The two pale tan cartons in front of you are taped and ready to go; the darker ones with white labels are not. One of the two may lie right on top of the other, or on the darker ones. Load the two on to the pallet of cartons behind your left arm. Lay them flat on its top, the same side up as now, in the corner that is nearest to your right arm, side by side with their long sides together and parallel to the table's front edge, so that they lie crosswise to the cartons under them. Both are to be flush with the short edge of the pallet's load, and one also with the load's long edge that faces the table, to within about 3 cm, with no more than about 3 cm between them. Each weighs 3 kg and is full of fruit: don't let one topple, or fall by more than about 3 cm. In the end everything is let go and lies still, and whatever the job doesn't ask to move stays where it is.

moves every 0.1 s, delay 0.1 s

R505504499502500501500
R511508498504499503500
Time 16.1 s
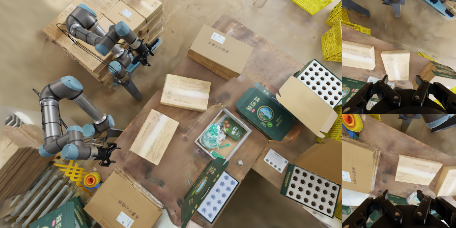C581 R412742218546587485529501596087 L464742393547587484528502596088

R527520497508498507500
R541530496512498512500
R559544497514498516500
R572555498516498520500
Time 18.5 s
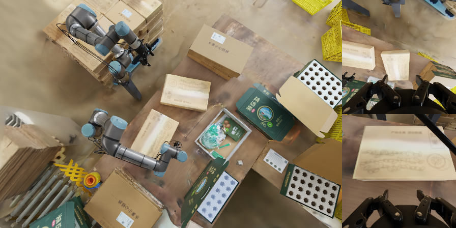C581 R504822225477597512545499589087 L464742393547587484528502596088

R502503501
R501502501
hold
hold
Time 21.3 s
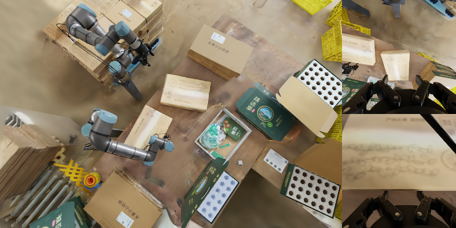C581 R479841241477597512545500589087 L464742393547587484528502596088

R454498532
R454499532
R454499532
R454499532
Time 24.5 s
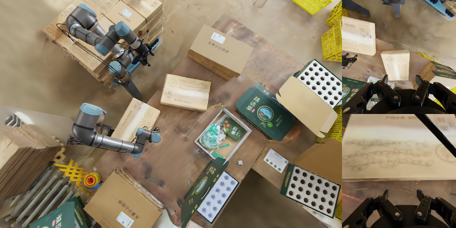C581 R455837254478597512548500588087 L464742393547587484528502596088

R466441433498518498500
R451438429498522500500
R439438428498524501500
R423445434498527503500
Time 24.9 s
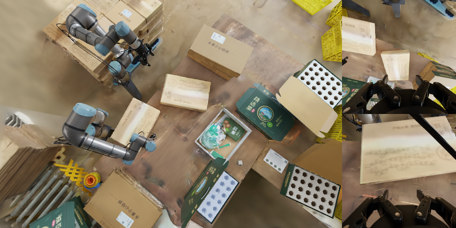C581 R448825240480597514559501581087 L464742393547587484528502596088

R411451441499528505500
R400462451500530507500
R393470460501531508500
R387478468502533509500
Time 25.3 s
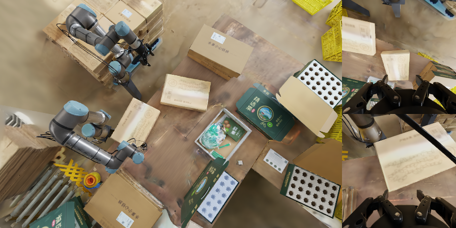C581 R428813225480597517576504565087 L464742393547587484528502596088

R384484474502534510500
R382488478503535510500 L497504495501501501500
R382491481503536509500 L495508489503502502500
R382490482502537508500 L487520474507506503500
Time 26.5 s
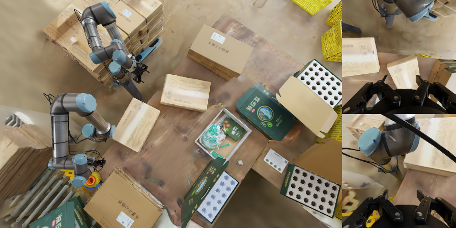C581 R341800205491594534595518474087 L447765363539592502551477583088

R384471493492539505500 L433564424527520490500
R383470498491538506500 L428563427527521485500
R383470502491538507500 L424562431526521482500
R382471506491538508500 L419560435525523478500
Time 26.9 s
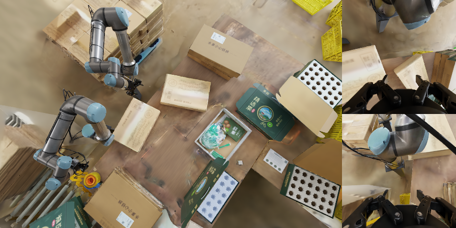C581 R314793203498596529581519444087 L431781345548587515561455566088

R382472510491538508500 L415558439523524476500
R382474513490538508500 L410556443521525474500
R381475515490538508500 L407555447519526472500
R381477517489538508500 L406556451517526470500
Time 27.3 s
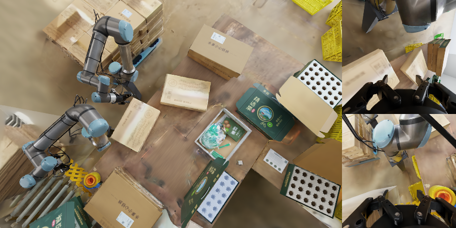C581 R289787204499597523561519423087 L414793331564574519561435545088

R381477518488537508500 L405558454516527468500
R381477520487536508500 L411563456514528464500
R381476521487535509500 L416567456512528462500
R382475524486533509500 L431571453510529460500
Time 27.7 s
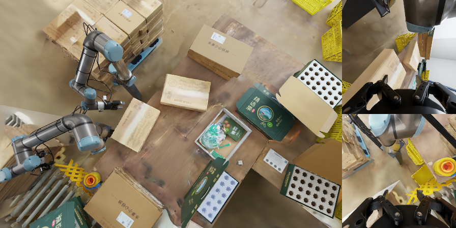C581 R261782208499599514534513407087 L392807319584552512549416522088

R383473526486531510500 L444575451508530459500
R392473528487528510500 L461575452507529461500
R400474530488525509500 L474575453506529464500
R420478526490520508500 L484563462505524472500
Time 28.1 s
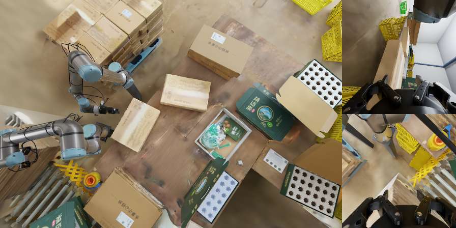C581 R233776213494600504507504400087 L378824308598521493521403507088

R438483522492515506500 L491552470504519479500
R460488515495510504500 L495535481503512487500
R476493509497506502500 L497522489502507492500
R487496505498503501500 L498512494501504496500
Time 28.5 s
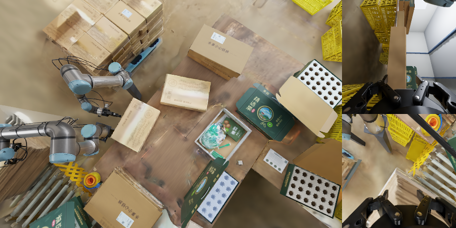C581 R216771219488599498493497400087 L375838300597501476502400501088

R494498502 L499506497501502498500
R497499501 L499503498
hold
hold
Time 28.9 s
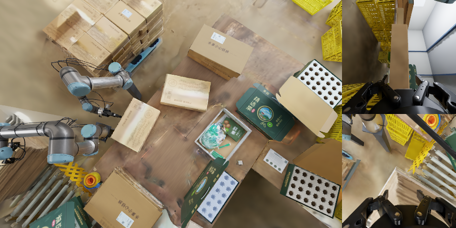C581 R215771220488599497492496400087 L375839299597500475500400500088

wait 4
L502500500
L503501500
L508503498
L512504497
L521504495
L527503494
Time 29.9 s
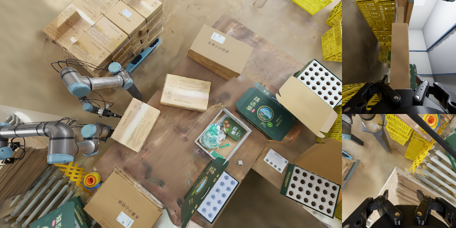C581 R214771220488599497492496400087 L376840298597500474500400500088

L532502492
L536502492
L535501492
L534500492
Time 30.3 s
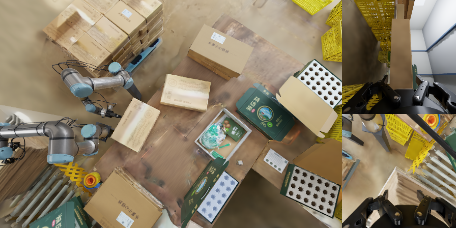C581 R214771220488599497492496400087 L383840296597500474500400500088

L528500494
L522500495
L515497497
L509494498
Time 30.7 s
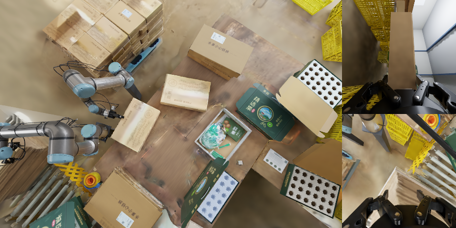C581 R215771220488599497492496400087 L390841295597500474500400500088

L505494499500500500460
L503494500500500500460
L502496500500500500460
L502497501
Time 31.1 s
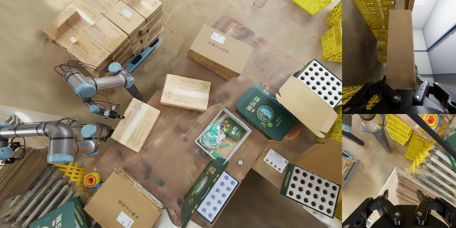C581 R215771220488599497492496400087 L391839294597500474500400500084

L502498501500500500460
L502499501500500500460
L502499501500500500460
L501499500500500500460
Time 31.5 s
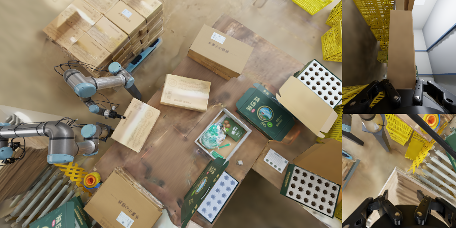C581 R215771220488599497492496400087 L391839294597500474500400500068

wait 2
L500500500500500501490
L501500500501500502490
L502492499502500506490
L503484498504500508490
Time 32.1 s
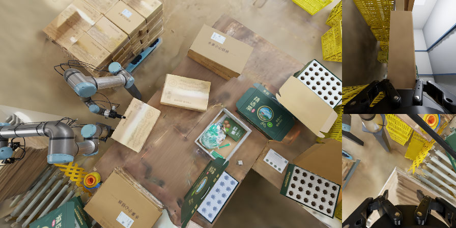C581 R215771220488599497492496400087 L391839294597501474501400499067

L506471497506500513490
L509460495508500516490
L513450493510500520490
L517443491512500523490
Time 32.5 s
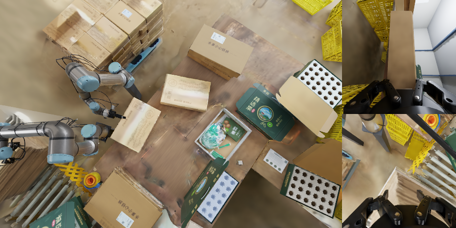C581 R215771220488599497492496400087 L392833294596511475510401495067

L522439489513500525490
L526437487513500526490
L530438485513501526490
L533439483513501527490
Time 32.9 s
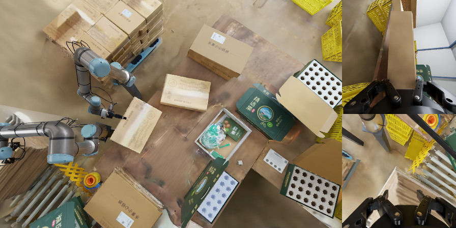C581 R215771220488599497492496400087 L397819291592533478530406485067

L536441481513501527490
L538443479513501527490
L542446477513501527490
L544448475512501527490
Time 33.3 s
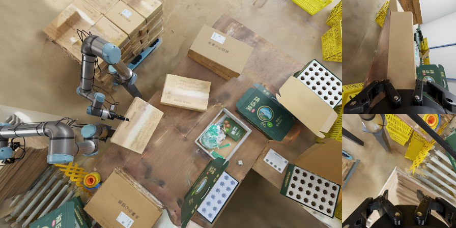C581 R215771220488599497492496400087 L406805287582555483550417474067

L548451474512500527490
L550454472512500527490
L553458471512500527490
L555461469512500527490
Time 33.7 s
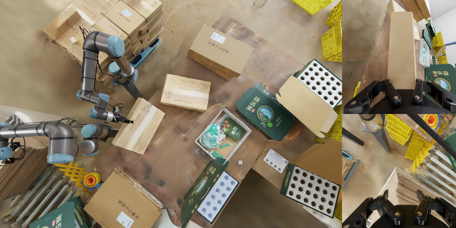C581 R215771220488599497492496400087 L417794282567573490567434466067

L557466468512500527490
L558470468513500527490
L560475467513500527490
L561479467513500527490
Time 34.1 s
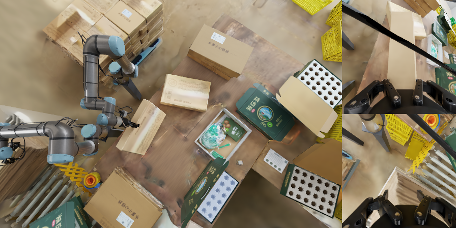C581 R215771220488599497492496400087 L432785274547588501581458459066

L557484469511500525490
L553487471510500523490
L544488476508500519490
L536487480506500515490
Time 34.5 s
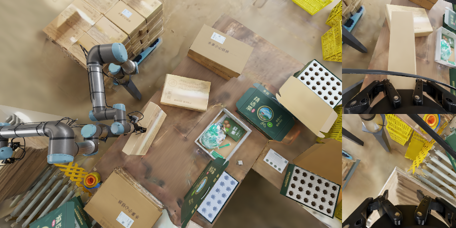C581 R215771220488599497492496400087 L444782268530595509587477456066

L530486483505500513490
L526484484504500511490
L523484486504500509490
L521485487504500508490
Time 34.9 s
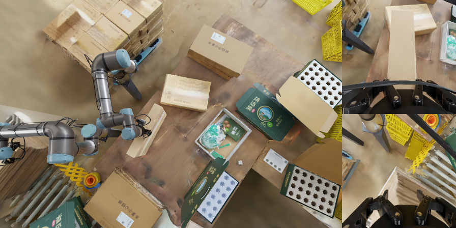C581 R215771220488599497492496400087 L452779264518597515589490455066

L517486488503500507490
L515488490502500506490
L511490491501500505490
L508492493501499504490
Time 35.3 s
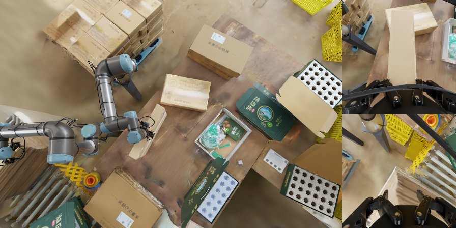C581 R215771220488599497492496400087 L456776262512598518589497455066

L505494495
L503496496
L502497497
L501497497
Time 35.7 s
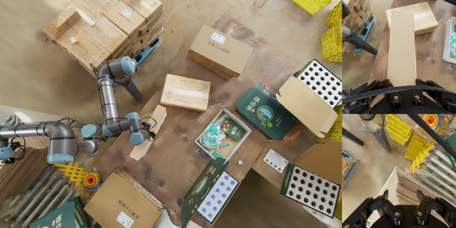C581 R215771220488599497492496400087 L458775261509598519589500455066

L500497497
L500497497
L500498497
L500498497
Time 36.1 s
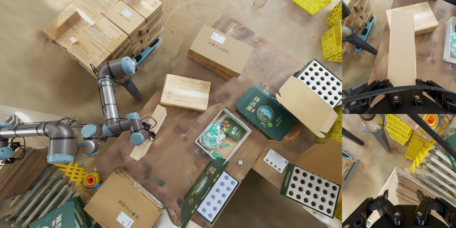C581 R215771220488599497492496400087 L458775261509598519589501455066

L500498497
L500498497
L500498497
L500497497
L500497497
L498497499499501499490
L496496501499502499490
L491494505499505499490
L487491509499508499490
L480487514499512500490
L475485518499515500490
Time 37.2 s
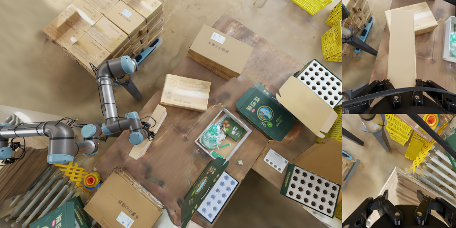C581 R215771220488599497492496400087 L456775263510598519588500452066

L468482525499519500490
L462479530499522500490
L455476537499527500490
L449474542499530500490
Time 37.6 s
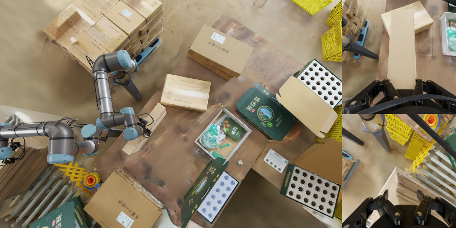C581 R215771220488599497492496400087 L450772269512598518580501440066

L442472548499534500490
L437471552499536500490
L432471555499538500490
L428472557499539500490
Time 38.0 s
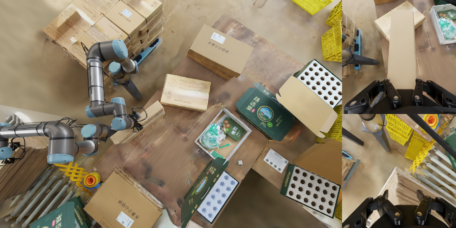C581 R215771220488599497492496400087 L436766280516598514561501421066

L423474558498539500490
L420476559498539500490
L414478561498539500490
L410480562499540500490
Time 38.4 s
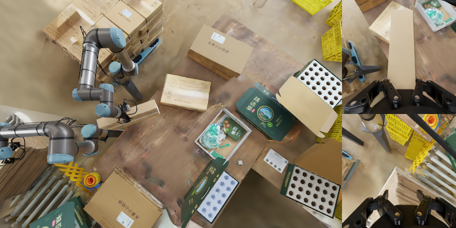C581 R215771220488599497492496400087 L418759294519598507532501405066

L404484564499540500490
L399487564499540500490
L395492565499539500490
L393496565499538500490
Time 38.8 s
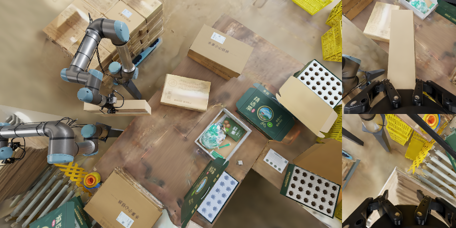C581 R215771220488599497492496400087 L392755311520598499495500400066

L392501566499536500490
L392504566499535500490
L394507566500534500490
L396510567500533500490
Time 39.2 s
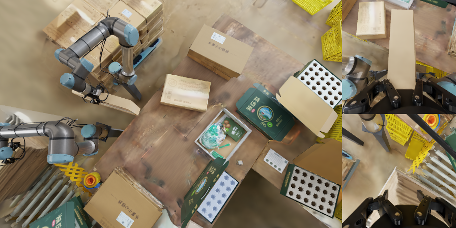C581 R215771220488599497492496400087 L369755325520598494469500405066

L398512569500532500490
L400514571500532500490
L402516575500532500490
L403518579500532500490
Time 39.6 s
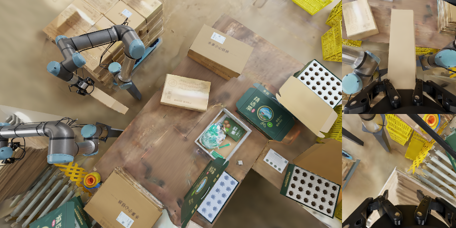C581 R215771220488599497492496400087 L344758341517598489444500417066

L405520585500532500490
L407521589500531501490
L411522594500531501490
L414522597500530501490
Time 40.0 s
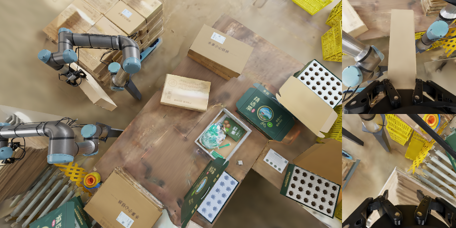C581 R215771220488599497492496400087 L321763360514598484424501435066

L420523602500529501490
L424523605500528501490
L429524609500527501490
L433525612500526500490
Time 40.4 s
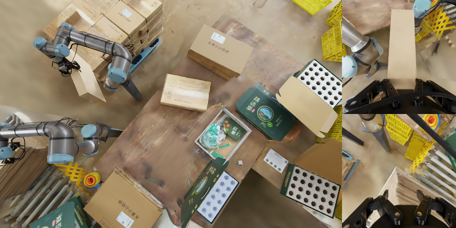C581 R215771220488599497492496400087 L301769383509598481411500455066

L439526615500525500490
L443526617500524500490
L447526620500523501490
L450527621500522501490
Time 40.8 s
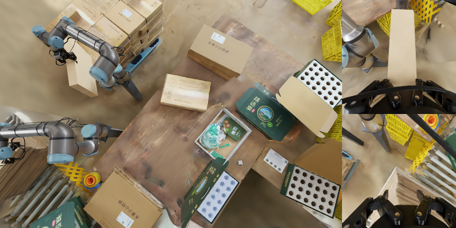C581 R215771220488599497492496400087 L286776409506598479403501475066

L453528623500521501490
L456529623501520501490
L458530624501520501490
L460531624501520501490
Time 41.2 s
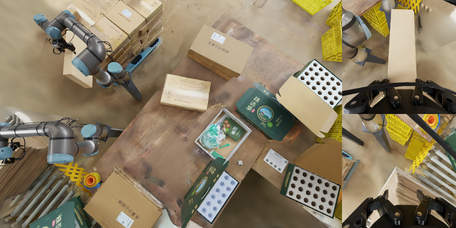C581 R215771220488599497492496400087 L275783437502598479400500493066

L462533624501520501490
L463534625501520501490
L465535625500520501490
L466536625500520500490
